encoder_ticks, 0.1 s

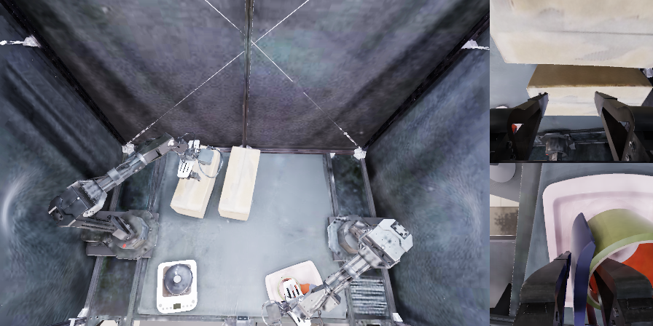R joints 41 12 23 -2 54 23, -240 -192 49, 1 1 -100, 94 33 1, 15. L joints 47 -7 14 -21 72 61, 216 172 234, -9 -39 -92, 98 -18 -1, 58. Camera -176 11 1143, 43 -1 -90, 2 -100 2
2515,2180,2310,2028,2664,2315,15,2586,1964,2203,1809,2866,2744,58

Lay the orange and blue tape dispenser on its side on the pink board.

2515,2192,2317,2027,2650,2321,0,2586,1964,2203,1809,2866,2744,59
